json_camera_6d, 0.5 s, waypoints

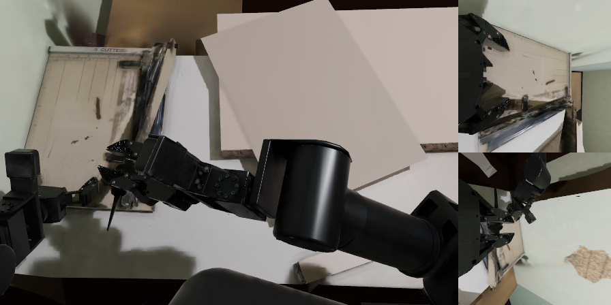R -192 14 627, -85 -18 50, 33 -91 24, 0. L -352 52 865, 4 -35 94, 100 6 -2, 82. Camera 838, 0 -35 -94
{"right": {"position": [-0.192, 0.014, 0.627], "rotation": [-0.409, -0.369, -0.834, 0.329, -0.913, 0.242], "gripper": 0.000}, "left": {"position": [-0.352, 0.052, 0.865], "rotation": [0.048, -0.937, -0.347, 0.998, 0.060, -0.023], "gripper": 0.082}}

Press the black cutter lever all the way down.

{"right": {"position": [-0.186, 0.076, 0.688], "rotation": [-0.415, -0.373, -0.830, 0.252, -0.924, 0.289], "gripper": 0.000}, "left": {"position": [-0.351, 0.054, 0.867], "rotation": [0.050, -0.938, -0.343, 0.998, 0.061, -0.024], "gripper": 0.082}}
